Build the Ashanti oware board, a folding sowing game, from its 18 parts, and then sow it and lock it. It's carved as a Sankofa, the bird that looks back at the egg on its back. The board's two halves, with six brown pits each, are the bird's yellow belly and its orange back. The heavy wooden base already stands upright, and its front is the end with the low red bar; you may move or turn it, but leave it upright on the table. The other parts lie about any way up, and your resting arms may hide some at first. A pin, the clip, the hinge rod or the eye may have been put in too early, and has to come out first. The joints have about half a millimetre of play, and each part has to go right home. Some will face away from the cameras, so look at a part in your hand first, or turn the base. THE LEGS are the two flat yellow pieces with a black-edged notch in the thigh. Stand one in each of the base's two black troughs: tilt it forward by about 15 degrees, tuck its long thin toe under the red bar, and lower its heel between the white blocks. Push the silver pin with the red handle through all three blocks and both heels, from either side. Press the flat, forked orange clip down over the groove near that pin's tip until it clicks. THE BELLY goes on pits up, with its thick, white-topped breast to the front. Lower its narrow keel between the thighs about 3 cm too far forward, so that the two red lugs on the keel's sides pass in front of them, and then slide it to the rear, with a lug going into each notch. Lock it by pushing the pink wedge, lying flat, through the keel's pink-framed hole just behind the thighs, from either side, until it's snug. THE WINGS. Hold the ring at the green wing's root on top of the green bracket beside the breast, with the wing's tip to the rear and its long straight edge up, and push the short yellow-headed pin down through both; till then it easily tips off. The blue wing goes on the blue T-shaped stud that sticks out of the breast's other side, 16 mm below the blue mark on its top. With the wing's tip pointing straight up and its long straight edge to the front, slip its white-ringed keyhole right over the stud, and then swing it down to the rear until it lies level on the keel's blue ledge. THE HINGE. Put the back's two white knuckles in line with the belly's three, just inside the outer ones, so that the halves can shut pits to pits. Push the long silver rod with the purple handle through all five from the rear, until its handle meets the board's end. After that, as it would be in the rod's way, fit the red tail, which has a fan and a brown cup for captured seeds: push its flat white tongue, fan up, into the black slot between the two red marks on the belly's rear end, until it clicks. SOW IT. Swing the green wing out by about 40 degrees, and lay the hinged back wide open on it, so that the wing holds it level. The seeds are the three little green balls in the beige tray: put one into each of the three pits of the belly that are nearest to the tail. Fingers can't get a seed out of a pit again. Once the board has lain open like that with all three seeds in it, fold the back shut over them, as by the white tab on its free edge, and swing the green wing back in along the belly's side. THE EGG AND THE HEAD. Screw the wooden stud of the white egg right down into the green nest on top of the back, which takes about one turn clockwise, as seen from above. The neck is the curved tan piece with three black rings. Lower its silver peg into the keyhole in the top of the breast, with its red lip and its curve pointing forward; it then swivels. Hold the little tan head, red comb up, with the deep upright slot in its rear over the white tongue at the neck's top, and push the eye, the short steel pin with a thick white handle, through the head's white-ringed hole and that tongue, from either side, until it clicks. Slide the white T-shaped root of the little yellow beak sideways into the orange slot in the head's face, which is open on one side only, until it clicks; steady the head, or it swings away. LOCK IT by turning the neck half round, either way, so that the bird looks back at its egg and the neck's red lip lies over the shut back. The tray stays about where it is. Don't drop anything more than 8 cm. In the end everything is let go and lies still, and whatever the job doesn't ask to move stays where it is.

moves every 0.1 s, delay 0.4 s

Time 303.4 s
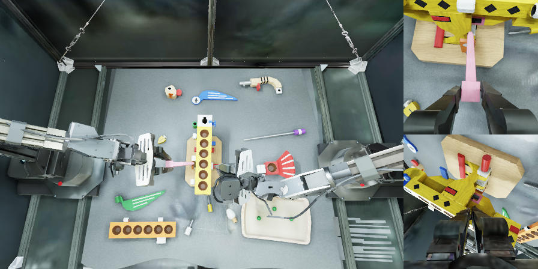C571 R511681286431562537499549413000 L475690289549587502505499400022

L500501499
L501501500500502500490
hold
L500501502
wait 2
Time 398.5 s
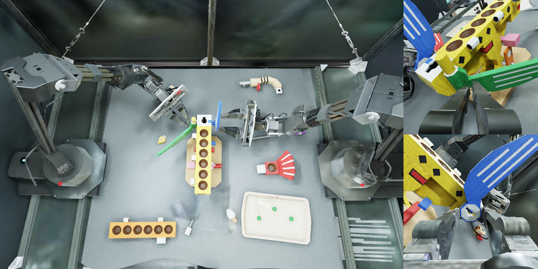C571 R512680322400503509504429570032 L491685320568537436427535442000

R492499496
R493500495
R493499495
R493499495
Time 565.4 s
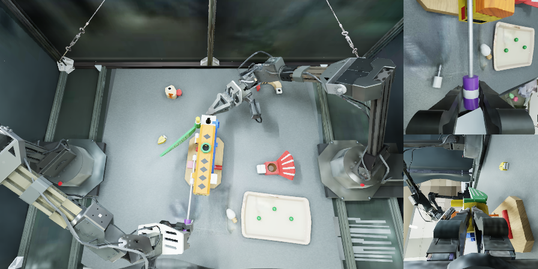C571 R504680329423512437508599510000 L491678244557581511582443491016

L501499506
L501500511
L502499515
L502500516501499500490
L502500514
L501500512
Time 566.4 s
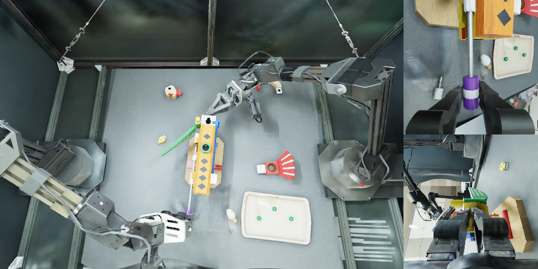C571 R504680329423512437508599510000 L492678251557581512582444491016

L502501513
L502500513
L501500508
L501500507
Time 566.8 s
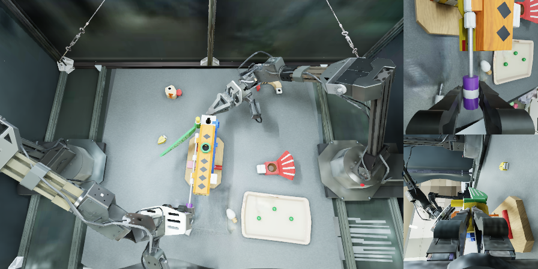C571 R504680329423512437508599510000 L492678255557581512582444491016

L501500506
L501501505
L501500506501500499490
L501500507
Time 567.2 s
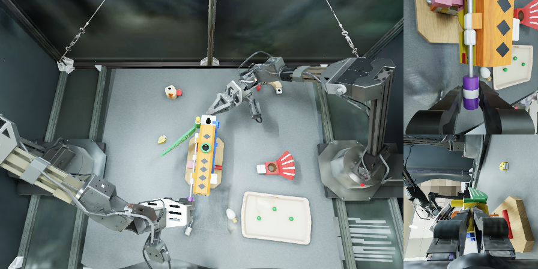C571 R504680329423512437508599510000 L493678259557581512582444491016

L501500505
L502500506
L502500507
L501500506
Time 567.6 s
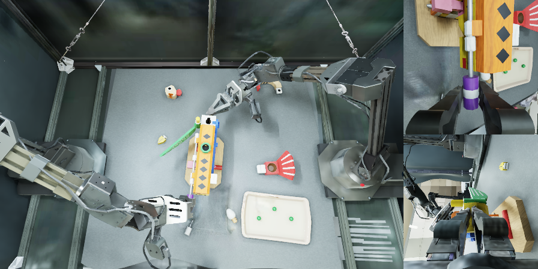C571 R504680328423512437508599510000 L493678261557581512582443491016

L502500505
L502500505
L502500505
L502500505
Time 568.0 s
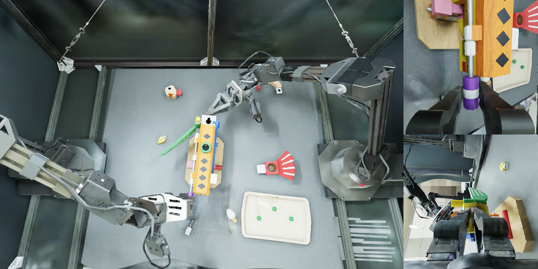C571 R504680329423512437508599510000 L493678262558581511581443490016

L502501504
L502501505
L501500505
L501501504
L501500504
L501501504
L501501503
L501501503
L501500503
L501500503
L501500504
L501500503
L501500503
L501500503
L501500503
L500500502
L500501501
L500501501500500500514
L500500501500500500513
L499500500500500500510
L497501492
L496502492
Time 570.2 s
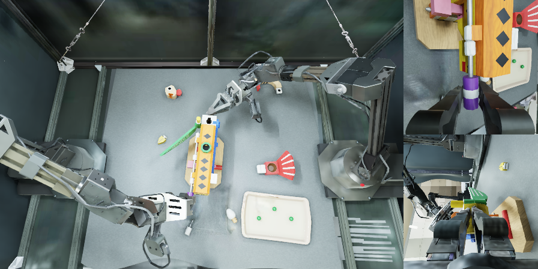C571 R504680329423512437508599510000 L493678262558581511581443490017

L497501493
R501500504 L494497491
R501500508 L491494490
R501499510 L489491490
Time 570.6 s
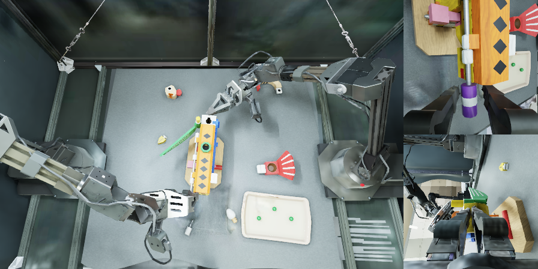C571 R504680329423512438508599510000 L494677264558580513581443489027

R501499512 L489490491
R502500514 L490491491
R501499514 L493494492
R502500513500503500500 L494496492
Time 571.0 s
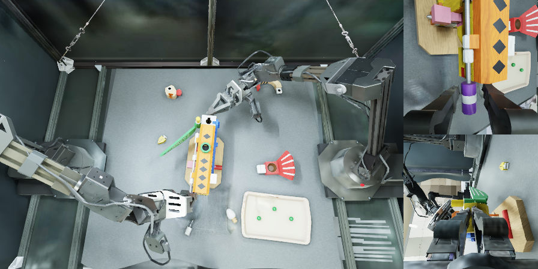C571 R504679329424513436507599511000 L492676264558580513581443490027

R502500513500504500500 L494495492
R502500513500503500500 L493494491
R502500513500503500500 L493494491499503501500
R502500513500503500500 L494495491500503501500
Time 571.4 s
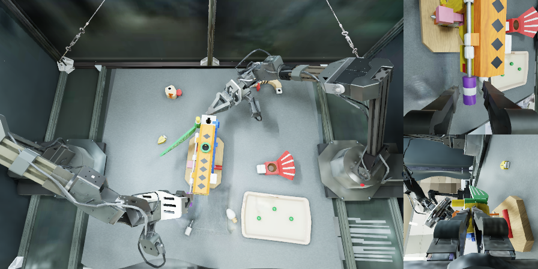C571 R504679329425513435507599511000 L490673264558580514581443491027

R502500511500503500500 L496497492
R501500508 L498497492
R500500503 L499498492
L500498492
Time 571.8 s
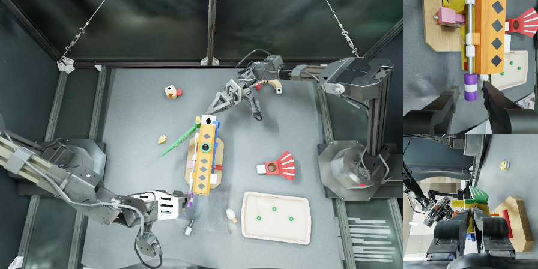C571 R505679330424513436507599511000 L488671263557581514582444491027

L500498492
L500498492
L500498493
L501498495
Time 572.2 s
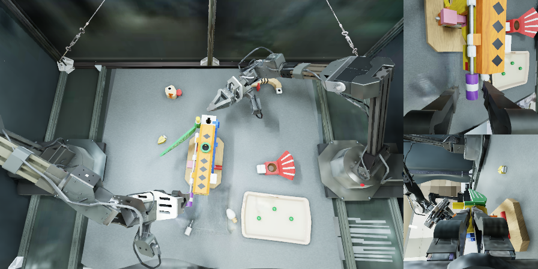C571 R505679332423513438508599511000 L488671263557581514582444490027

L501498497
L501498499
hold
hold
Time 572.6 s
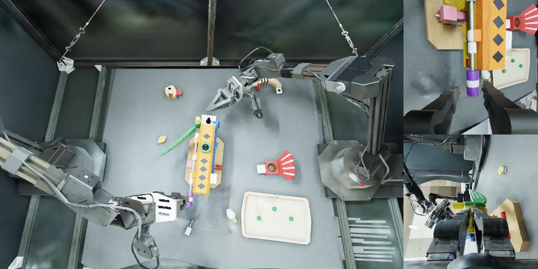C571 R505679332423513438508599510000 L487671262557581513582444489027

hold
R505496502500500500524
R510493504499499499524
R521488505499498496517 L498493498499500499500
R531484506500498494500 L496488497499499499500
R540484503500498491500 L492482496497497500500
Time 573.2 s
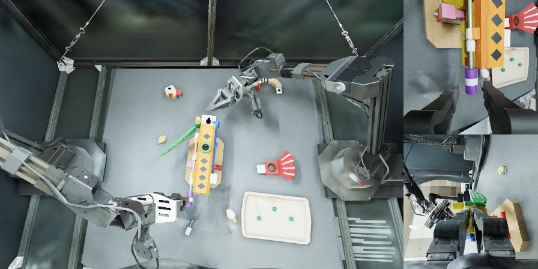C571 R505679332423513438508599510006 L487671261557581512582444489027

R544488498500497489500 L488479495496495501500
R538492495499497490500 L488482496496495501500
R538495491499497488500 L485481494494494502500
R541498488499497486500 L482479493492492502500
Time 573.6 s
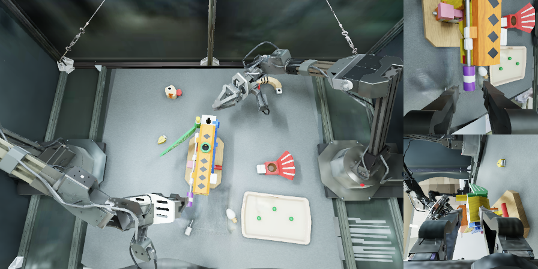C571 R515675333426518435517598509023 L486666260558581511582443492027

R543498487499497486500 L481478492491491502500
R543501486499498486500 L477478491491491503500
R543503484499498485500 L474478490490491504500
R541504484498498485500 L474478490490491504500
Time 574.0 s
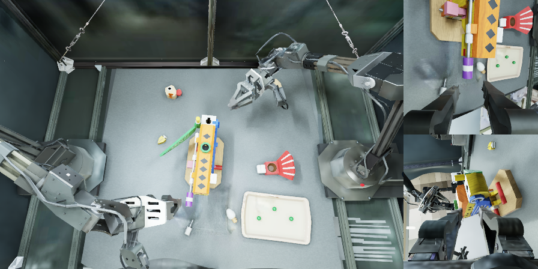C571 R526674330432527432529595509023 L481660258556582510582443500027

R541506482498499485500 L473479490489491505500
R542507481498499485500 L470480490489491506500
R541508481498499485500 L470481491490492506500
R540510481498499485500 L468482492490492506500
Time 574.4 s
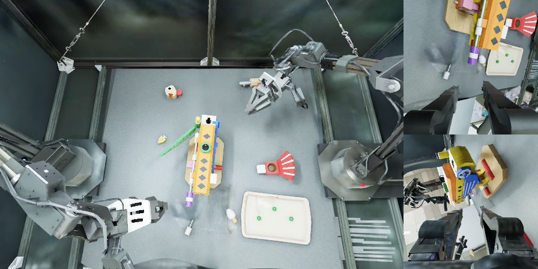C571 R539674326439537430545589508023 L473651255553585505583447515027

R540511479498499484500 L466483492490492507500
R538512478498499485500 L467484493490493507500
R535513479498500486500 L466485494491494508500
R534514480498500487500 L464486494491494509500
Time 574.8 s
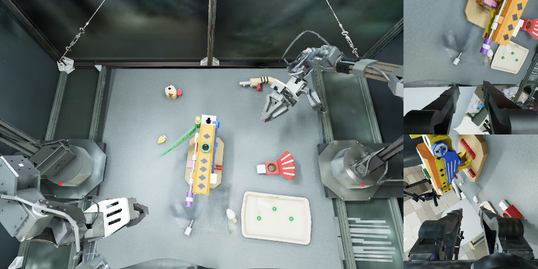C571 R552676320447546429560580507023 L463644251548588499584455530027

R531514481499500488500 L465487495491494509500
R528514481499500489500 L464488496492494510500
R525515481499500489500 L462489498492495510500
R522514483498500491500 L465491499493496509500
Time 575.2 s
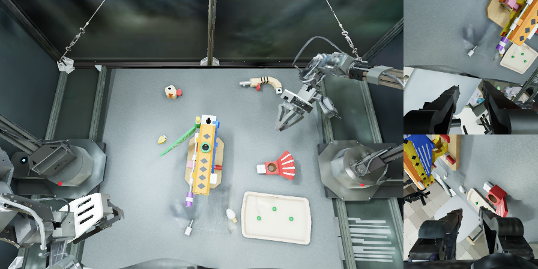C571 R563679313456554428572569507023 L451637249541591491584466542027

R518515484498500492500 L465492500494496510500
R516515484498500493500 L467495501495496510500
R513513486498500495500 L473498501497497509500
R509511488498499496500 L477500501497498507500
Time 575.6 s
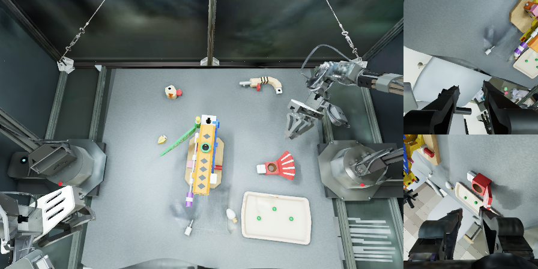C571 R571683307463559428580559507023 L436632248532593482584482551027

R507510490498499497500 L480503501498498506500
R505509490498499497500 L482506501499499506500
R505508491498499498500 L485508501501499506500
R504506492 L491510501502499505500
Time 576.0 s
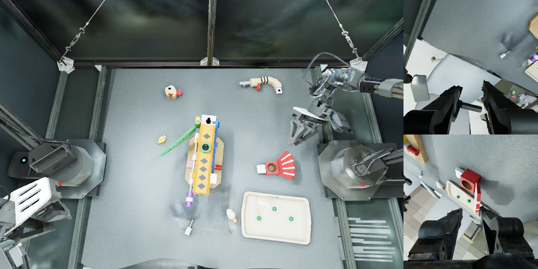C571 R574686304465560429583556506023 L427629248525594477583491555027

R504505494 L494512500502500504500
R504504494 L496514500503499504500
R504504494 L496515500503499504500
R504504494 L496516499502499504500
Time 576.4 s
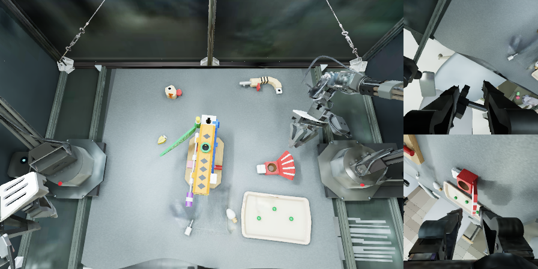C571 R574688303465561429583555506023 L422628249522594473583497556027

R503503496 L496516499502499503500
R502502497 L497515499502499503500
R502501498 L499512499503500503500
L500510499503500503500
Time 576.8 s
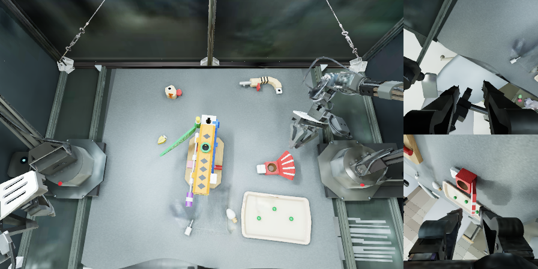C571 R575689302466561428584554506023 L420630250520594473583498556027

L501510499503500502500
L501510499504499502500
L502509499503499502500
L501507499503500502500
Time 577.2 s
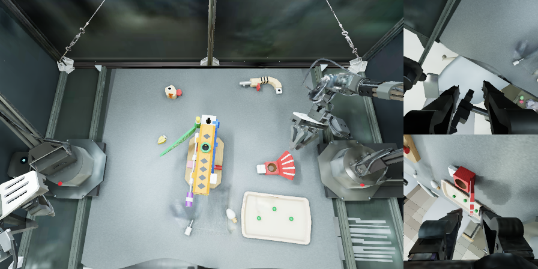C571 R575689301466560427584554506023 L419631249520594472583500556027

L501504500
L501503500
hold
hold
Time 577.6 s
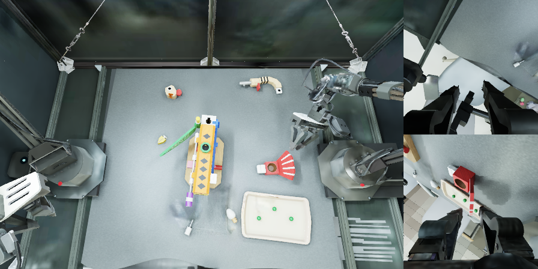C571 R575689301467560427584554506023 L419633249518595473583500556027

hold
hold
R498504496
R495507492
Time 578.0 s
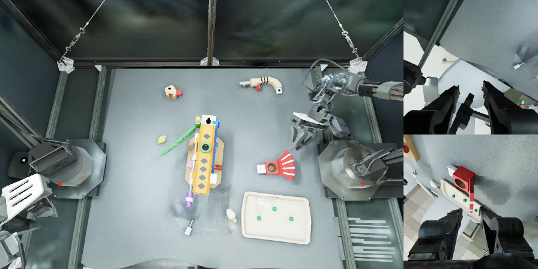C571 R575689301467560427584554506023 L419634249518595474583500556027

R493510488
R492511486
R492512485
R492511486
R495508491
R495507492
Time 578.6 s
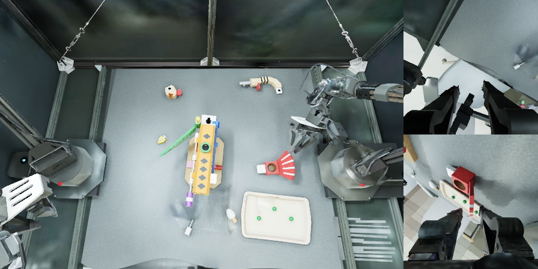C571 R573693297467560427584554506023 L419634249518595474583500556027

R495507492
R496506492
R496505493
R496504494
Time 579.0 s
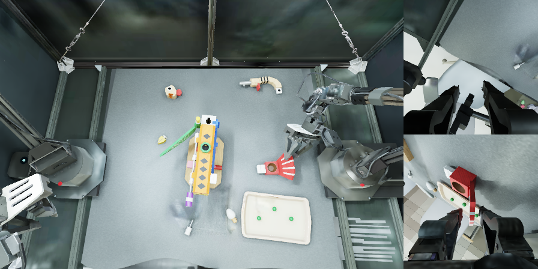C571 R572695294466560427584554506023 L419634249518595474583500556027

R497504494
R498504494
R497505494
R498504494
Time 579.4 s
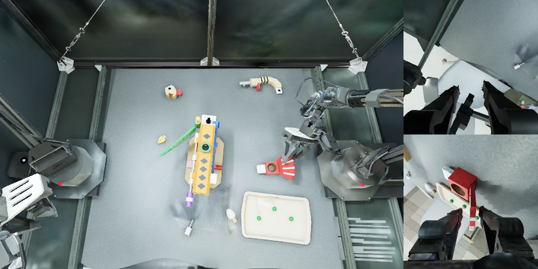C571 R570697291466560427584554506023 L419634249518595474583500556027

R499502496
R499501498
hold
hold
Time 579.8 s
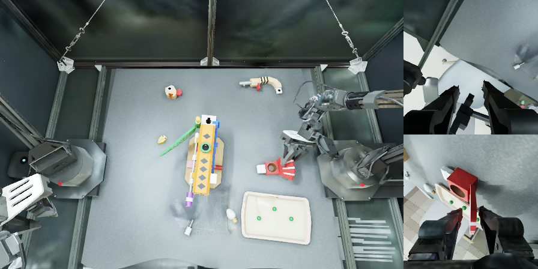C571 R569699290466560427584554506023 L419634249518595474583500556027

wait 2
R500500499500501500477
R500500500500501500477
R500500500500500500489
R500500501500500500495
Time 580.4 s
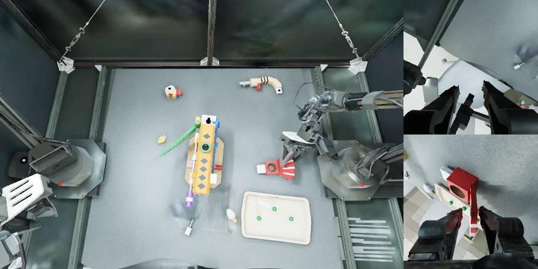C571 R569699289466560427584554506023 L419634249518595474583500556027

R500500501501500500495
R500500501500500500495
R500495501
R500490501
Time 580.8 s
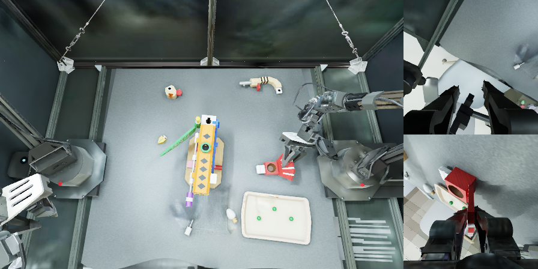C571 R569699289466560428584554506006 L419634249518595474583500556027

R500486501
R499484502
R498484503
R498484503
R498489503
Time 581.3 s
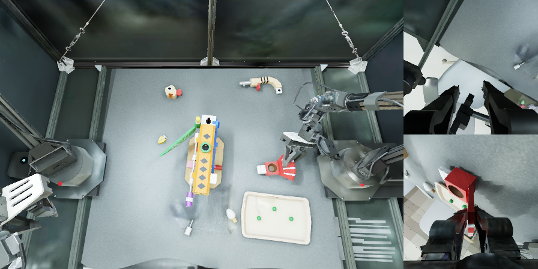C571 R570697289467560427584554506006 L419634249518595474583500556027

R498494503
R498497504
R497498503
R497498504
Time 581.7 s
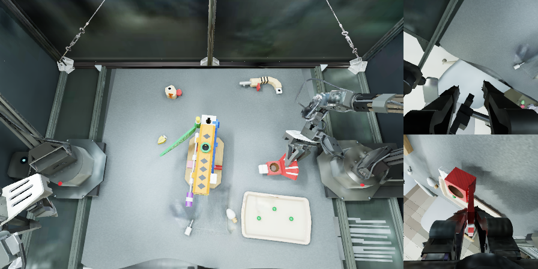C571 R570692288467560427584554506006 L419634249518595474583500556027

R497498504
R498498503
R499499502
hold
hold
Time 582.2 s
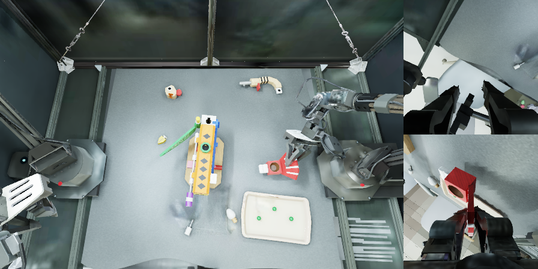C571 R570692289467560427584554506007 L419634249518595474583500556027

R496495503501500502495
R493491504502499503495
R488483505503497506495 L500493500
R484478506504495508495 L501486499
R482471505505492511495 L504474497499498500500
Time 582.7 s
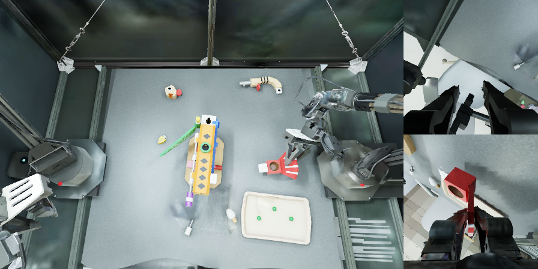C571 R569691289466560427584554506007 L419634249518595474583500556027

R481466504506489513495 L506466495498497501500
R483462502508487514495 L514459492498492503473
R484460501509485515494 L521456489498488506473
R488463499510485514494 L529463489497485507485
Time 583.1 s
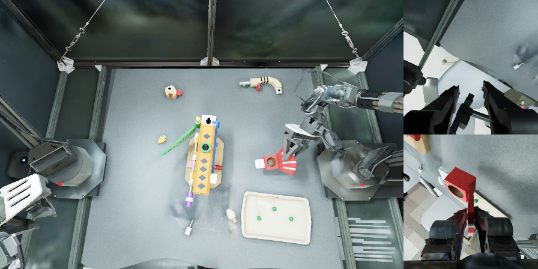C571 R564683292464561429577562514007 L420629249517595475582500557027

R491467497510485512494 L533471490497484508500
R493475497508488510494 L526480493497487507500
R496477496508488509494 L529486495497487507500
R496476496509488510494 L533489496497486507500
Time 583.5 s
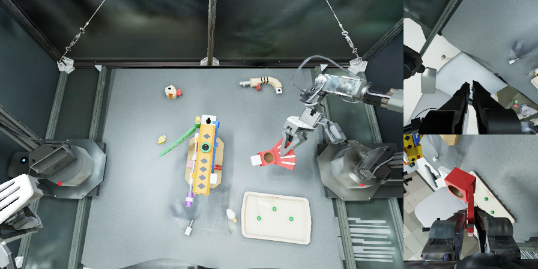C571 R559671293465562430564570530007 L426617245514596476575505566000

R497478496508489509494 L530492498497487506500
R498479496508488509494 L531495501497487506500
R498479496508488509494 L533496502496487507500
R499480495508488508494 L533497503496487506500
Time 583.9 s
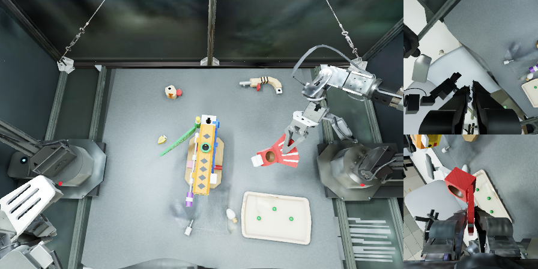C571 R558662293468565432552573545007 L438613243509597476562514578000

R500480495509488508494 L533500506496487506500
R500481495509488508494 L533501508496487506500
R501482495509488508494 L534502510496487505500
R501482495509488508494 L533503512495488505500
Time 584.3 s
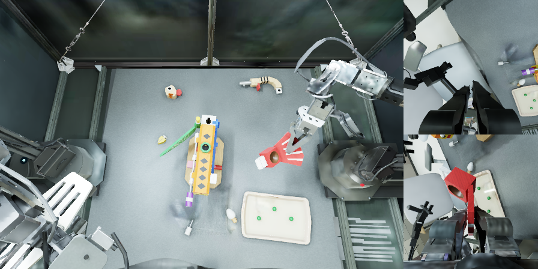C571 R558655291470569434538572558007 L450614243504597474547521586000

R501483495509488508494 L533503514495488505500
R502483495509488507494 L533504516495487505500
R502483496510488507494 L531505518495487505500
R502484495510487507494 L530505520494487504500
